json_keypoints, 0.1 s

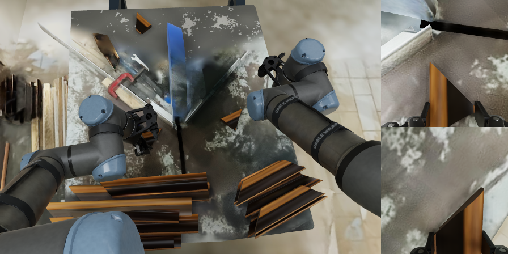R 598 -317 13, 0 0 -100, 57 -82 0, 55. L 493 124 14, 7 -30 -95, -98 -20 -1, 55. Camera 171 52 939, 36 -8 -93, -8 -100 5
{"right": {"points": [597.5, -316.3, 132.6, 576.2, -285.6, 12.5, 619.0, -347.7, 12.7]}, "left": {"points": [485.1, 160.2, 128.3, 456.6, 116.6, 13.9, 530.2, 131.8, 14.5]}}

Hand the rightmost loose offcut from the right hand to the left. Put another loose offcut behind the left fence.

{"right": {"points": [597.9, -316.4, 144.3, 588.0, -302.1, 24.2, 607.9, -331.1, 24.3]}, "left": {"points": [484.9, 163.5, 139.1, 476.2, 124.0, 24.8, 509.9, 130.9, 25.0]}}
